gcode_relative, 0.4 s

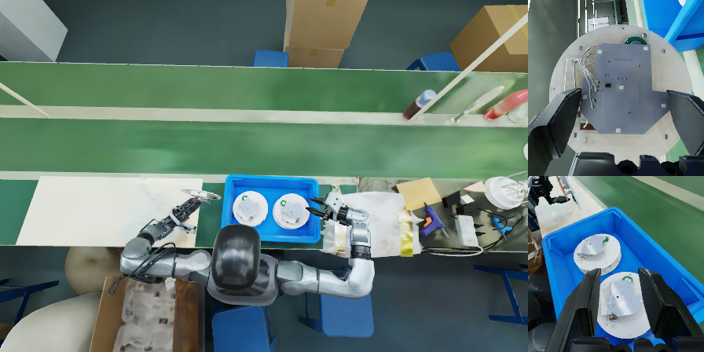R 236 -217 235, 34 84 -43, 88 -45 -18, 33. L 237 215 169, 72 -70 -6, 3 11 -99, 76. Camera 50 -43 1041, 33 0 -94, 6 -100 2

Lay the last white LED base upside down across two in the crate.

T1 G91 G1 X2.6 Y80.3 Z3.2 A11.9 B3.4 C14.4 S32.0
T2 G91 G1 X2.0 Y-34.8 Z11.7 A15.1 B-14.0 C-13.7 S61.6
